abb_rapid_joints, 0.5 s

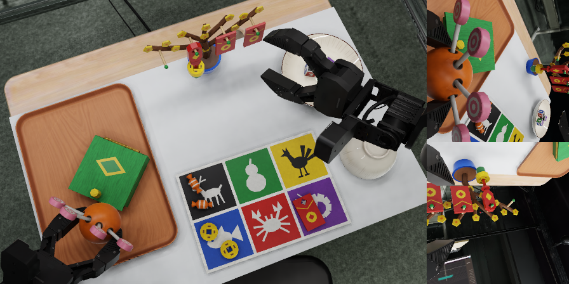R joints -27 -56 57 -99 24 -13 3, 501 -60 190, 59 76 -28, 39 4 92, 81. L joints 79 54 15 -128 31 -7 -1, 212 248 82, 66 -43 -62, -51 -86 4, 76. Camera 150 39 877, 26 0 -96, -1 -100 0
T_ROB_R: MoveAbsJ [-27.3,-55.6,56.6,-99.2,23.8,-12.9,3.0], vmax, fine, tool0;
T_ROB_R: g_MoveTo 81.1;
T_ROB_L: MoveAbsJ [78.9,53.6,15.4,-128.2,31.1,-6.7,-0.8], vmax, fine, tool0;
T_ROB_L: g_MoveTo 75.7;

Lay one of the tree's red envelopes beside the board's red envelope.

T_ROB_R: MoveAbsJ [-23.5,-47.5,59.2,-89.7,40.1,-6.2,-15.7], vmax, fine, tool0;
T_ROB_R: g_MoveTo 81.7;
T_ROB_L: MoveAbsJ [80.7,49.2,14.7,-124.8,30.6,-6.9,3.1], vmax, fine, tool0;
T_ROB_L: g_MoveTo 34.5;
